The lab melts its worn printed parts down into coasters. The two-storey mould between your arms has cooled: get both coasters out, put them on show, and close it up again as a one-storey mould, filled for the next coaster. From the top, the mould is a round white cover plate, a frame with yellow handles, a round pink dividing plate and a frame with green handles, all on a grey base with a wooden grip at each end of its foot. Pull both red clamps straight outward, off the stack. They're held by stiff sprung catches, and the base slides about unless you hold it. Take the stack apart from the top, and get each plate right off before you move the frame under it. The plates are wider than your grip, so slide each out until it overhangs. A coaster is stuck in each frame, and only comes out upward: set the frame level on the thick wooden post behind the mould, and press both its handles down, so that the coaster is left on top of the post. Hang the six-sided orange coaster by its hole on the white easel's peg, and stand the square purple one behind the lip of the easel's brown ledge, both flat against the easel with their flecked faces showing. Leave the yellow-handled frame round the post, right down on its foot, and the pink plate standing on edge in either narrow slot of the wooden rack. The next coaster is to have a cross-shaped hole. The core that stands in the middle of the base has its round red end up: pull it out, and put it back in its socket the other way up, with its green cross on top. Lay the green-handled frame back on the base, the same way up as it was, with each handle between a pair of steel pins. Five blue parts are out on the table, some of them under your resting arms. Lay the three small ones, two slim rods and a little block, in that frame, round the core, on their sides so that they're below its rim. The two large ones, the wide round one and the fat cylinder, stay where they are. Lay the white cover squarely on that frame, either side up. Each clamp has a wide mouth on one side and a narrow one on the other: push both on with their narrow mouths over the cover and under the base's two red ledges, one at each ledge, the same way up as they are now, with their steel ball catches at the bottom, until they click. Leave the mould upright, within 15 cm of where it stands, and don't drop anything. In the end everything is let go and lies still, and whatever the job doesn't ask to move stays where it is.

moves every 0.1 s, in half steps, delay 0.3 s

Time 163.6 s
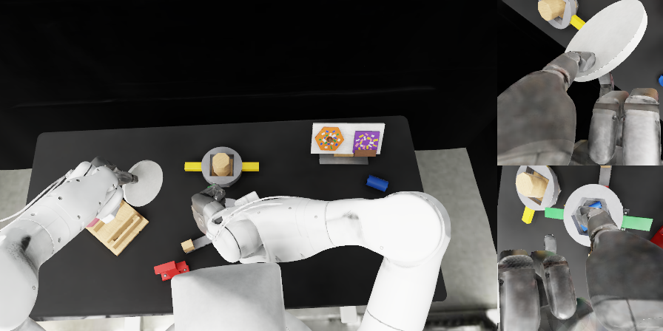C566 R483749343525573564592503461040e564668304 L425748361548587511417541537008e408651275

hold
hold
hold
R499504497497498501500e501502503
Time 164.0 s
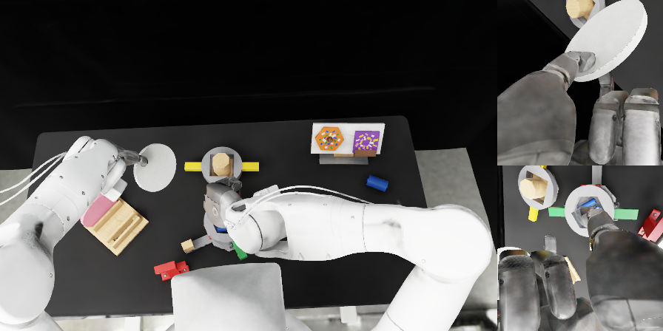C566 R488739341520579558589510455040e576667298 L431742367557582508421551532008e412651279

R492514489491498504500e504512506
R483528476483496511500e507526513
R474540462476496517500e512540515
R469548451468496522500e515552519
R466550440463494528500e520562519
